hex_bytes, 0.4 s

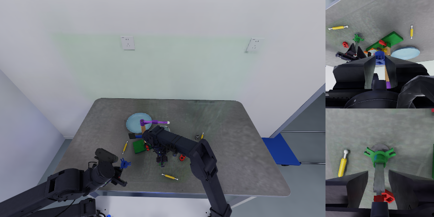R 2 775 354, 18 98 1, -9 1 100, 32. L -195 630 231, 30 77 57, -89 1 46, 14. Camera 849, 0 71 70, 100 0 0

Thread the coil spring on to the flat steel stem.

7B27FF7DA8008008009FB800800800800800800FFF
